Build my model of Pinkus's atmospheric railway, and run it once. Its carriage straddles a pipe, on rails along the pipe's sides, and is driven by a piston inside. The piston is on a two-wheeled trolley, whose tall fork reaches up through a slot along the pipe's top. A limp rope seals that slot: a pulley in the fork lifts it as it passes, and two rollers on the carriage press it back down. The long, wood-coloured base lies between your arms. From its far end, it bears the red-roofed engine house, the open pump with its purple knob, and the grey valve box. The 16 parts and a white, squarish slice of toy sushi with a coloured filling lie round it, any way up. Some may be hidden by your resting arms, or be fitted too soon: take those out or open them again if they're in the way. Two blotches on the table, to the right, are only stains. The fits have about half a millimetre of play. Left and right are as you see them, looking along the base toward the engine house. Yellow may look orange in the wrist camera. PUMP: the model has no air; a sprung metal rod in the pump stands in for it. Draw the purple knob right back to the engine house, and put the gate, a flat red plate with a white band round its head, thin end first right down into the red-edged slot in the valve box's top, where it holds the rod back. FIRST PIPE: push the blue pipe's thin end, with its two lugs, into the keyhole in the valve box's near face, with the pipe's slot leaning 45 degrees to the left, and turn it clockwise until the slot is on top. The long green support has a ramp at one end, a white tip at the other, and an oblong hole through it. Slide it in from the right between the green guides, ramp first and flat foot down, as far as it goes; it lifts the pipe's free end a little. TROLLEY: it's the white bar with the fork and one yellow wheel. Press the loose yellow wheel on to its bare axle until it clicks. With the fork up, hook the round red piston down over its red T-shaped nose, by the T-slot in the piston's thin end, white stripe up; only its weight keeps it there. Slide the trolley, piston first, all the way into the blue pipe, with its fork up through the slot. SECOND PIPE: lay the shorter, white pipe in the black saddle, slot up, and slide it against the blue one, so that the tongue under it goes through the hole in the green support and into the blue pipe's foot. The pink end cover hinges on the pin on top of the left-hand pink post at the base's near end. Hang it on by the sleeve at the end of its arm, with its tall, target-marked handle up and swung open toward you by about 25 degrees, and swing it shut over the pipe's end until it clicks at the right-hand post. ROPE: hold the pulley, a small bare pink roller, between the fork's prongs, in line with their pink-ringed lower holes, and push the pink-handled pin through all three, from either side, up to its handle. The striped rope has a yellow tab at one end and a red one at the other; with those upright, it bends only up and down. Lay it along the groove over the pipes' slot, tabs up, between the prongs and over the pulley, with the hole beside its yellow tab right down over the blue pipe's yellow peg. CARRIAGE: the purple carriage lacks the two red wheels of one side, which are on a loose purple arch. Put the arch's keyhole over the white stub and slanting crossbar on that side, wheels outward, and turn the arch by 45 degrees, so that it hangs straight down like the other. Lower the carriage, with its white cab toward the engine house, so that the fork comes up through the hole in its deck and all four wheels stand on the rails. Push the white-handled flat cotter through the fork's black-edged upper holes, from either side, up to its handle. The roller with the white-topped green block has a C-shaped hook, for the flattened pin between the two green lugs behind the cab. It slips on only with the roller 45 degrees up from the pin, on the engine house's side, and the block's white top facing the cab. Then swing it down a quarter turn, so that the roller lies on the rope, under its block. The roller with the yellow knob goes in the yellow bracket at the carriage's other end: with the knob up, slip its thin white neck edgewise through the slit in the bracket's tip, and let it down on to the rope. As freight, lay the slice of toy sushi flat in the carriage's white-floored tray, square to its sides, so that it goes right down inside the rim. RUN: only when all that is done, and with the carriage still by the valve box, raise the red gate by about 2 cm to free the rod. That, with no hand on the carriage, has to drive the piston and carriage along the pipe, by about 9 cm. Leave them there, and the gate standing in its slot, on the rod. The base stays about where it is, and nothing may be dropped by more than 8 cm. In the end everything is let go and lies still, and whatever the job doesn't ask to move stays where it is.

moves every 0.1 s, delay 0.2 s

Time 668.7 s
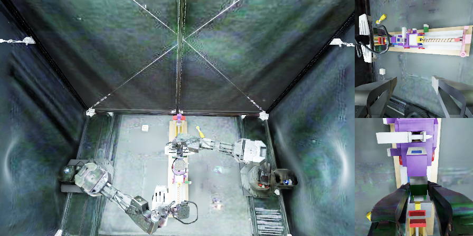C563 R507769325501599483400501499022 L489731274515586549500450587056

R498498506480500501490
R498499506480500501490
R498499506480501501490
R498499506481501501490
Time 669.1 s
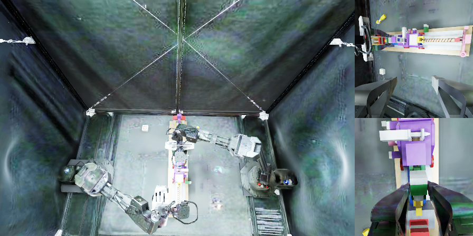C563 R507770326501592461400501500022 L489731274515586549500450587056

R498498505488500501490
R498498505488500502490
R498498504486500502490
R499497506488501502490
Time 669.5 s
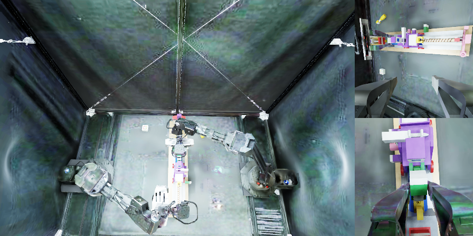C563 R507771326501582443400502500022 L489731274515586549500450587056

R498498506487501502490
R498498505485500501490
R499498505489500501490
R499498505488500502490
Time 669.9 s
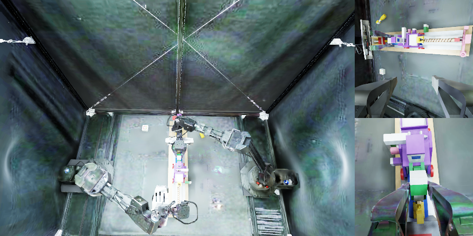C563 R507772327501572430400501501022 L489731274515586549500450587056

R499498505486500502490
R499498505488500502490
R499498506488501502490
R499498505486501502490
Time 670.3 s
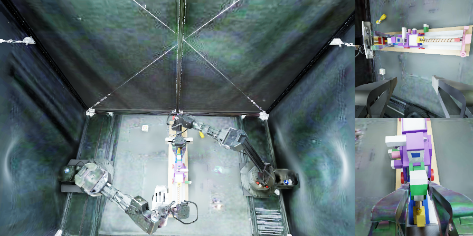C563 R507773327501560420400502500022 L489731274515586549500450587056

R499497505488501502490
R499496505494500502490
R499495505
R499495505
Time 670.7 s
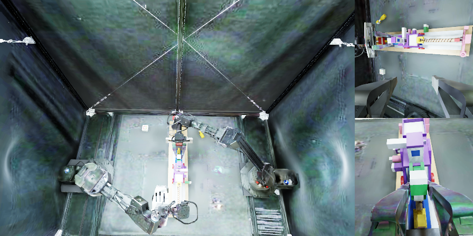C563 R507774327500547412400502501022 L489731274515586549500450587056

R499496505
R499495505
R500496504
R500497503
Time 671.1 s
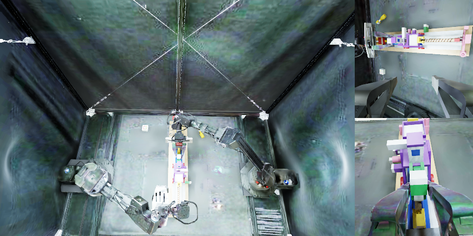C563 R507774327500546411400501500022 L489731274515586549500450587056

R500498502
R500498501
hold
hold
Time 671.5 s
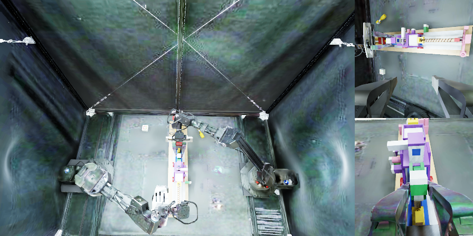C563 R507773328500547412400500500022 L489731274515586549500450587056

hold
hold
R500499500500500500514
R500499500500500500513
R500499500500500500511
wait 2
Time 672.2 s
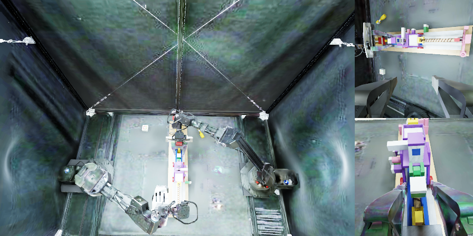C563 R507773328500547411400500500033 L489731274515586549500450587056

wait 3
R500498503
R500496507
R500496508
R500497508
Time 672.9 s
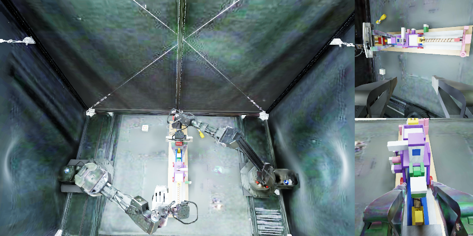C563 R507773328500547412400500500033 L489731274515586549500450587056

R500500507
R500502505
R500503505
R500503505
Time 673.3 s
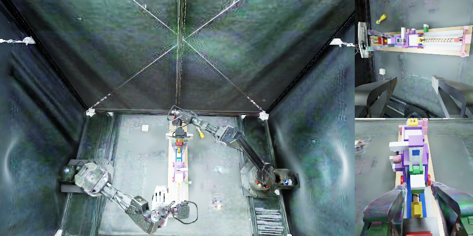C563 R507770331499547412400498500033 L489731274515586549500450587056

R500504505
R500504505
R500504505
R500503505
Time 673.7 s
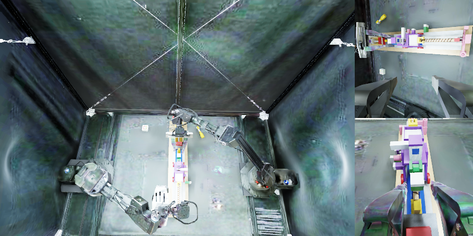C563 R507769333499547412400498500033 L489731274515586549500450587056

R500504505
R500504505
R500504505
R500503504
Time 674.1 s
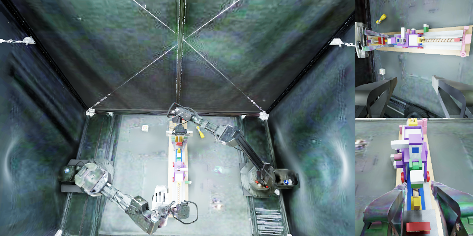C563 R507768335499547412400498500033 L489731274515586549500450587056

R500503504
R500505503
R500506501
R500506500
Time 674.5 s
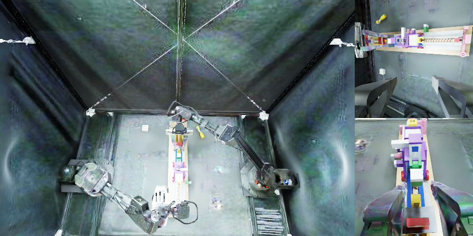C563 R507767336499547412400498500033 L489731274515586549500450587056

R500506500
R500506500
R500504500
R500502500
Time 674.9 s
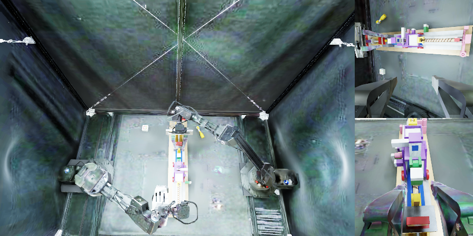C563 R507768336499547412400499500033 L489731274515586549500450587056

hold
hold
hold
hold
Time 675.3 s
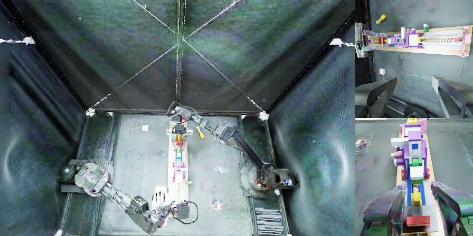C563 R507769336500547412400500500033 L489731274515586549500450587056

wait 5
R505499503504499501507
R509497506507498501507
R513493508509498502500
R514489509510498503500
R512489507509498503500
R512490506509498502500
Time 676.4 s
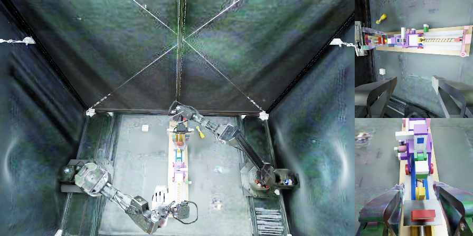C563 R510769339501553415400499498039 L489731274515586549500450587056

R513491506510497502500
R514490508511497503500
R515490508511497503500
R513492506509498502500
